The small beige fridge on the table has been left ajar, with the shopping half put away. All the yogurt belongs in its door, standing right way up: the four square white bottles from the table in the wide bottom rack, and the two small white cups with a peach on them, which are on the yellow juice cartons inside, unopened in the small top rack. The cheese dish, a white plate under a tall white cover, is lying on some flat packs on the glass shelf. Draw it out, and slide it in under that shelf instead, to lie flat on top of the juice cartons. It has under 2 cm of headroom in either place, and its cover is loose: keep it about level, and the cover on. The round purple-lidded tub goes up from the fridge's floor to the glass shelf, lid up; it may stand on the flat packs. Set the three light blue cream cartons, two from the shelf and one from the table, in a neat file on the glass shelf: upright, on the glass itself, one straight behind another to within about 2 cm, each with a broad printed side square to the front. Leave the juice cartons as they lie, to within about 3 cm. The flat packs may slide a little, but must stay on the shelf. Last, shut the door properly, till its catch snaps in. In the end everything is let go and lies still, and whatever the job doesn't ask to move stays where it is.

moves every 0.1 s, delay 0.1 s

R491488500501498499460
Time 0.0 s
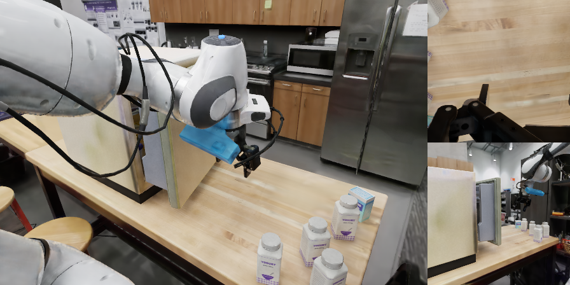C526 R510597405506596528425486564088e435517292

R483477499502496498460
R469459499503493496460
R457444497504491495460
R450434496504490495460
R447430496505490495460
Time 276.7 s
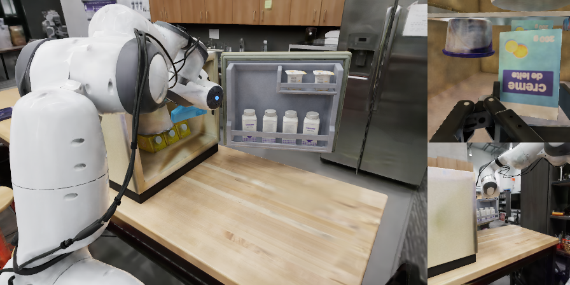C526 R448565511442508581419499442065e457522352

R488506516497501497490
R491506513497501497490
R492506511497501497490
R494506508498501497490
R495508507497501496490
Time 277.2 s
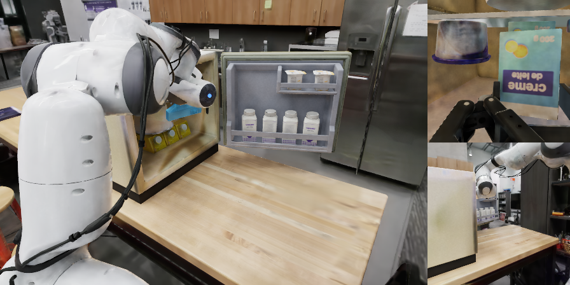C526 R444565516442509581419498442065e456523355

R496510506497501496490
R496511506496501495490
R496510505497500496490
R497507504497500496490
R498505503498500496490
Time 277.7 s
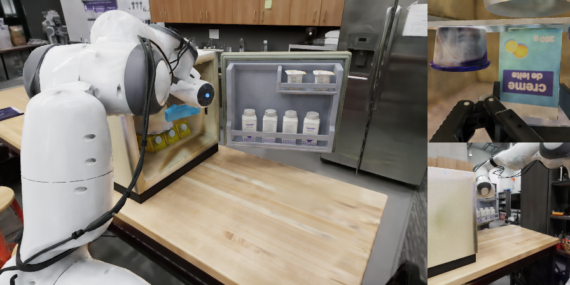C526 R443567517442511581419498442065e456524356

R499504502498501497490
R499504502498501497490
R498504502498501497490
R498503501499500497490
R498502501
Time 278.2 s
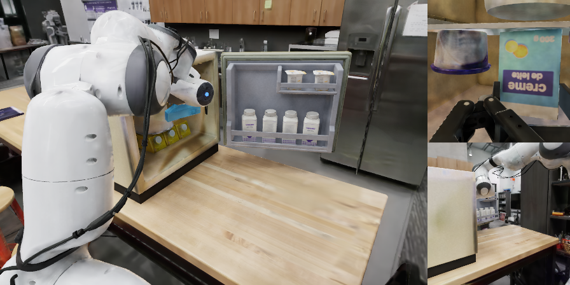C526 R443568517443513581418499442065e456524357

hold
hold
hold
hold
R501501500500500500519
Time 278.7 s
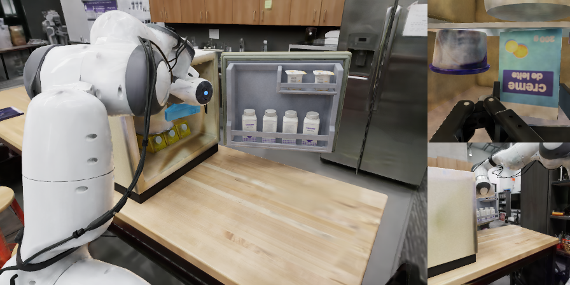C526 R442568518443514581418500442065e456524357

R501501500500500500519
R500501500500500500519
R500502500500500500514
R500503499499500500505
R500503499
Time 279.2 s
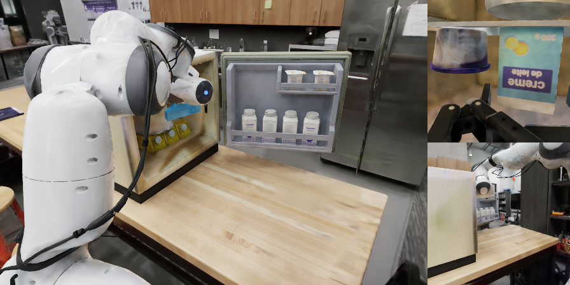C526 R442568518443513581418500442084e456524357

R500502499
hold
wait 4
R507500488
R515499478
R523499466
